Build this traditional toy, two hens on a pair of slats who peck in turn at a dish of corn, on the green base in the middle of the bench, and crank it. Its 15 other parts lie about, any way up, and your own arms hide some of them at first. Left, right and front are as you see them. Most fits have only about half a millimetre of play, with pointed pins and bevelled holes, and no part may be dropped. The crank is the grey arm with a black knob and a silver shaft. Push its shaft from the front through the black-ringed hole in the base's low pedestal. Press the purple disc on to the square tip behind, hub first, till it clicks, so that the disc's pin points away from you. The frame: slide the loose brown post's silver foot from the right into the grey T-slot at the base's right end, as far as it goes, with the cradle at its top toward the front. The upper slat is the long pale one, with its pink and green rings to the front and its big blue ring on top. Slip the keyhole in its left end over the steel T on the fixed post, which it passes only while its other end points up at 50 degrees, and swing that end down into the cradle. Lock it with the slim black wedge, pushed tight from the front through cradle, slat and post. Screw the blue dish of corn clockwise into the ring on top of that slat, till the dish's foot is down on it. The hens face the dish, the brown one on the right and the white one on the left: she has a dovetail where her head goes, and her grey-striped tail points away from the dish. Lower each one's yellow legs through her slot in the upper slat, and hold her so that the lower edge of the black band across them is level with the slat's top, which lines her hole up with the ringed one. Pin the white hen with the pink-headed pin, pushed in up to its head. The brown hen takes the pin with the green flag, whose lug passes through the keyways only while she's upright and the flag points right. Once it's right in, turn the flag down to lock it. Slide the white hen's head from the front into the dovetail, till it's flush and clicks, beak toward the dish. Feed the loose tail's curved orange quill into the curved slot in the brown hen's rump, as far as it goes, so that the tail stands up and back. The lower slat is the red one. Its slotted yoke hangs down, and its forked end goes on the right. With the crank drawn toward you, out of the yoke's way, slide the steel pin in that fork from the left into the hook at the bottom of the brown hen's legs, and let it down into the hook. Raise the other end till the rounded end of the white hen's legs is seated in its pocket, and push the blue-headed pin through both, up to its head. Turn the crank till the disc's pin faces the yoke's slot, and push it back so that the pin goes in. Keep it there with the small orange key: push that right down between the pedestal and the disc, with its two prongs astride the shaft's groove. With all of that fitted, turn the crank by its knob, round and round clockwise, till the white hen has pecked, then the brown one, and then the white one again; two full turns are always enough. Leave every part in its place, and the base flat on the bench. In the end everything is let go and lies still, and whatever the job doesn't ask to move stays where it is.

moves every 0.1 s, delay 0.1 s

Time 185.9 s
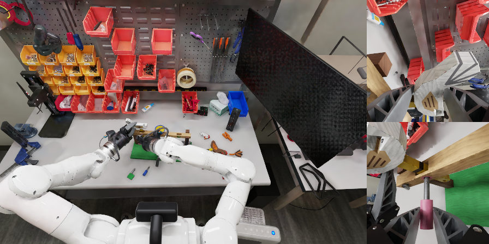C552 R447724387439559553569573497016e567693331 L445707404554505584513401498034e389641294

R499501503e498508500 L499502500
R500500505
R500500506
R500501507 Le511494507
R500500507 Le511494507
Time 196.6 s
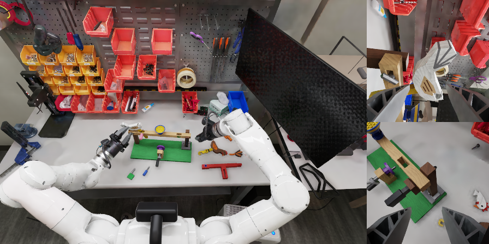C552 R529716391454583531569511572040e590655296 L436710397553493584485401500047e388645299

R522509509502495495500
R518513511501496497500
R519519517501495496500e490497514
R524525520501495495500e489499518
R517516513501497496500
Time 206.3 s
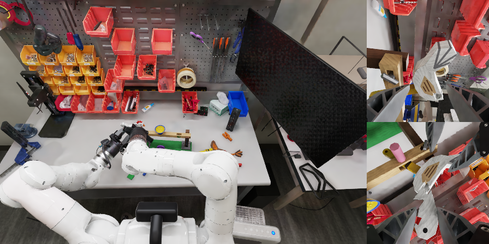C552 R450695394483549586415449512026e528627301 L436710397553493584485401500047e388645299

R495504507502497498490
R495503507503498498490
R495503506503498498490
R495502507502498498490e497504507
R496502507
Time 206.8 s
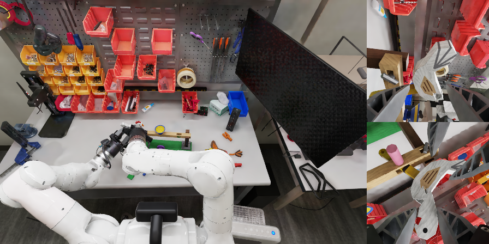C552 R448697396482547586413452508026e525628303 L436710397553493584485401500047e388645299

R495503505502498499490
R495502503502498498490
R498501502
R499498501
R499498501
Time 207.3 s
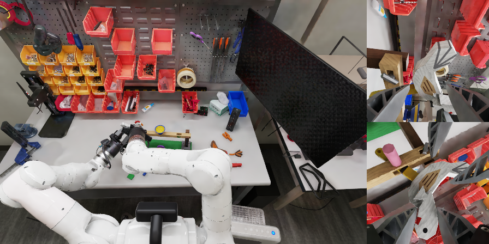C552 R447699398482547587412453507026e524629305 L436710397553493584485401500047e388645299

R499498501
hold
hold
hold
R501499501501500502490
R501499501502499504490
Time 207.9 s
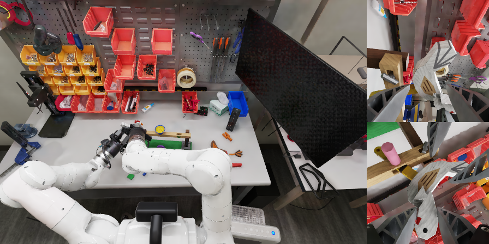C552 R446698398481546587412453506026e524629305 L436710397553493584485401500047e388645299

R502500501503499504490
R502500500503499504490
R501500501
R501501503
R501500504
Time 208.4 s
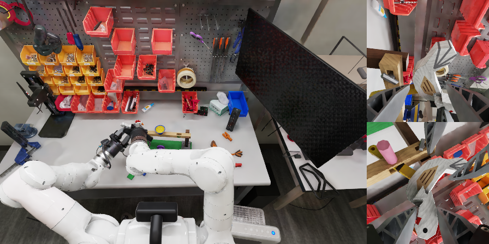C552 R447698399478542588414448503026e527630307 L436710397553493584485401500047e388645299

R501500503
R500500503
R500499504
R500499505499501500490
R500499505
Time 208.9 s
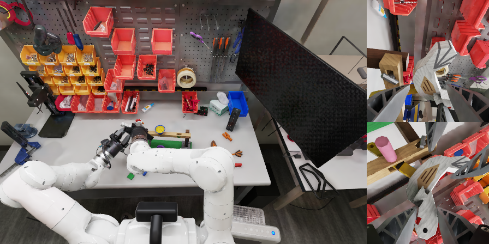C552 R447698400478542588414448503026e527631307 L436710397553493584485401500047e388645299

R500500505499501501490
R501500504498501501490
R501500504
R501500505498501501490
R501500503
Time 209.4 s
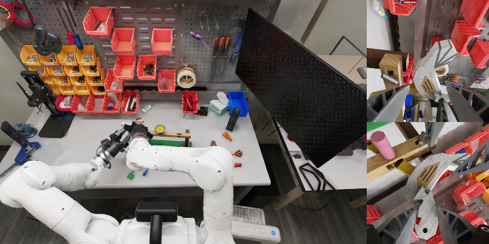C552 R447698403479544587414449505026e526631308 L436710397553493584485401500047e388645299

hold
hold
hold
R500500500500501501514
R500500500500501501509
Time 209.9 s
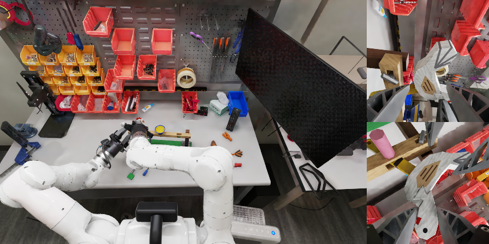C552 R448698403479544587415448506027e526631308 L436710397553493584485401500047e388645299

R500500500500500500507
hold
hold
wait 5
R502495488
R505489477
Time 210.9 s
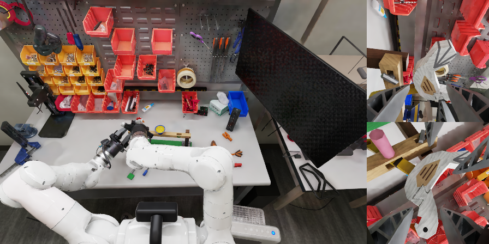C552 R448698402479545587415448506035e528631307 L436710397553493584485401500047e388645299

R514486474501496499500
R522488477502492498500
R530489486502488496500
R533488494503486495500
R530489499503489497500
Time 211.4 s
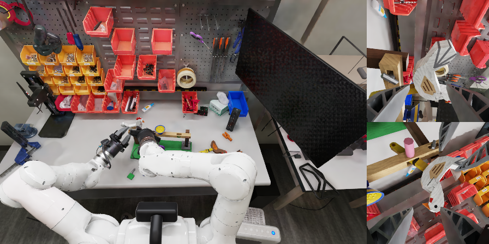C552 R457693392469545584413452493035e542626299 L436710397553493584485401500047e388645299

R527491499503488496500
R526491500504484494500
R522492504504483494500e543513491
R513495506503483494500e534515498
R505496507503483495500
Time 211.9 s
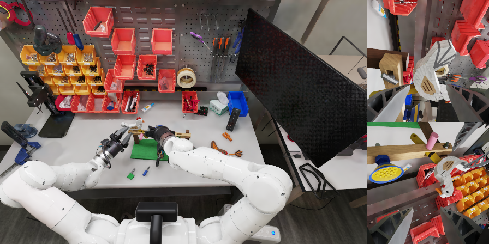C552 R468690392451544575414461466035e564629293 L436710397553493584485401500047e388645299

R503496509504483495500
R502498509504483495500
R502498510504483494500
R502498510504483494500
R502497510504483494500
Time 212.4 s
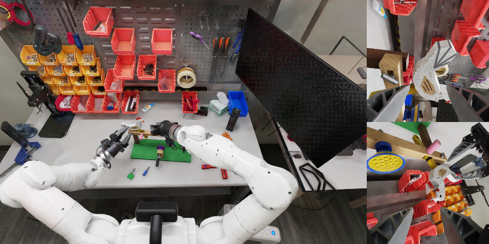C552 R468689394433546558427472438035e570634296 L436710397553493584485401500047e388645299

R502499510503483494500
R501499510503483494500
R501500510504483494500e494511522
R501499510504483494500e491511524
R499499509504482494500
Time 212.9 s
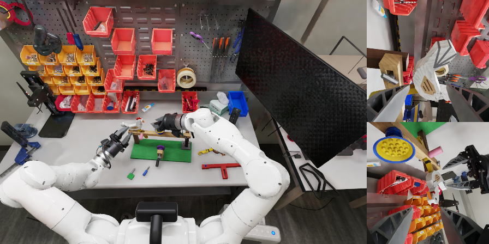C552 R467688397422551536449482416035e568638304 L436710397553493584485401500047e388645299

R499499510504482494500
R500500510504483494500
R500500510504483493500
R488509511504484494500
R477518512504485494500
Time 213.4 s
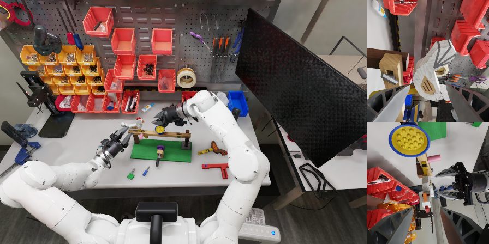C552 R466688399420558513478491403035e557643317 L436710397553493584485401500047e388645299

R481517507502490496500
R481516506502494498500
R479518506502495498500
R475522503501495497500
R484514503501497498500
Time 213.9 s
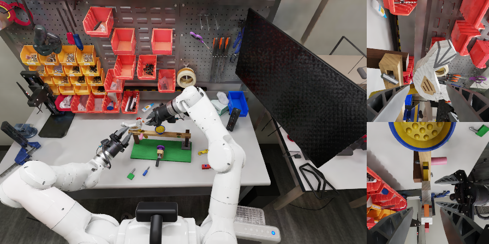C552 R454696402422562502493495400035e543651327 L436710397553493584485401500047e388645299

R488512502
R489512502
R488512501
R491507500
R493505500
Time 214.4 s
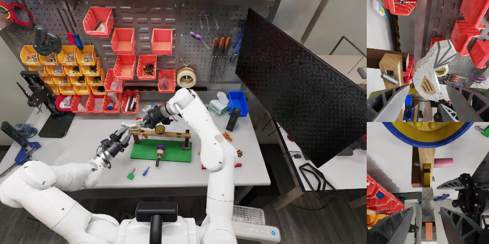C552 R448702403422563501495495400035e537655330 L436710397553493584485401500047e388645299

R493504501
R492505500e498507504
R492504500
R495505501
R496506501
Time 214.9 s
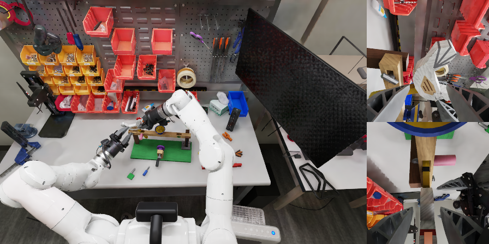C552 R445704403422563501495495400035e536656331 L436710397553493584485401500047e388645299

R497505501
R498503500
hold
hold
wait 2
R501501501501499499465
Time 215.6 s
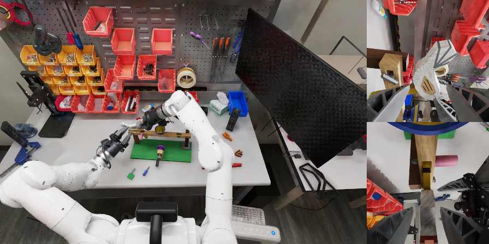C552 R443705403422563501495495400035e536657331 L436710397553493584485401500047e388645299

R501501500501499500465
R500500501500500500479
R500501501500500500484
R500501500500500500484
R501501500500500500484
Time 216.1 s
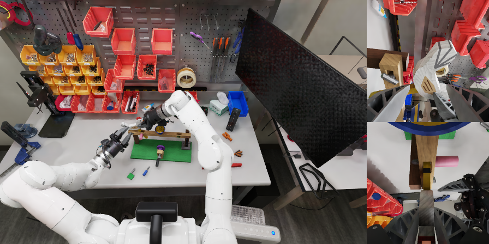C552 R443705403422563501495496400016e535657331 L436710397553493584485401500047e388645299

hold
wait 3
R500500500500500500518
R500500500500500500518
R500500500500500500515
hold
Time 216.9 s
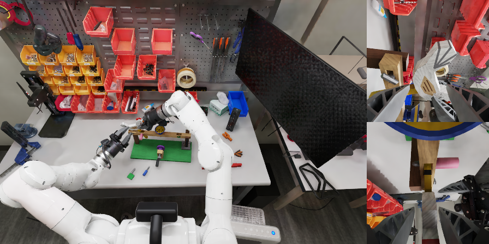C552 R444706403422563501495496400032e536657331 L436710397553493584485401500047e388645299

hold
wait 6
R511491500
R522483500
R530477502
R531478501
